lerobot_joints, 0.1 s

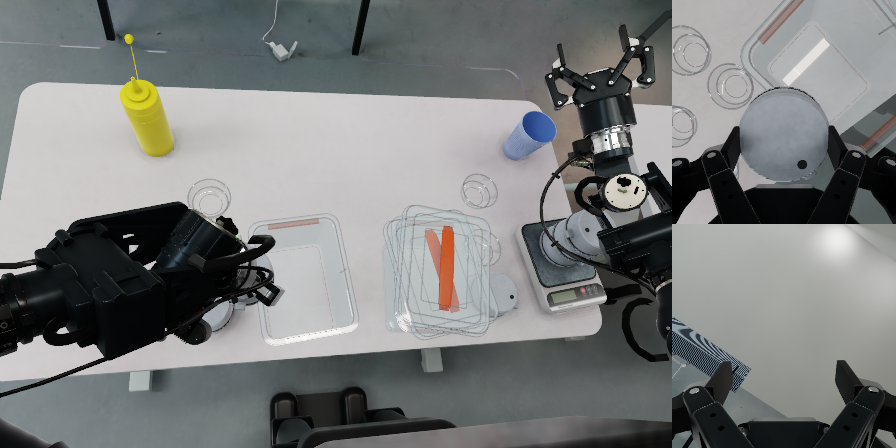R joints 44 -19 56 37 13 29 12, 644 -342 361, 96 13 24, -3 -82 57, 87. L joints -80 47 11 -111 -117 40 -30, 311 212 178, 20 -17 -97, -62 -79 1, 80. Camera 138 200 851, 34 -18 -92, -7 -98 17
{"right_j1.pos": 44.4, "right_j2.pos": -19.2, "right_j3.pos": 56.4, "right_j4.pos": 37.5, "right_j5.pos": 12.9, "right_j6.pos": 28.5, "right_j7.pos": 12.0, "right_grip.pos": 100, "left_j1.pos": -79.7, "left_j2.pos": 47.0, "left_j3.pos": 11.0, "left_j4.pos": -110.9, "left_j5.pos": -117.0, "left_j6.pos": 39.9, "left_j7.pos": -30.3, "left_grip.pos": 91}

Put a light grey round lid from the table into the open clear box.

{"right_j1.pos": 44.4, "right_j2.pos": -19.2, "right_j3.pos": 56.4, "right_j4.pos": 37.5, "right_j5.pos": 12.9, "right_j6.pos": 28.5, "right_j7.pos": 12.0, "right_grip.pos": 100, "left_j1.pos": -84.1, "left_j2.pos": 39.8, "left_j3.pos": 13.3, "left_j4.pos": -107.6, "left_j5.pos": -122.8, "left_j6.pos": 37.8, "left_j7.pos": -33.3, "left_grip.pos": 84}
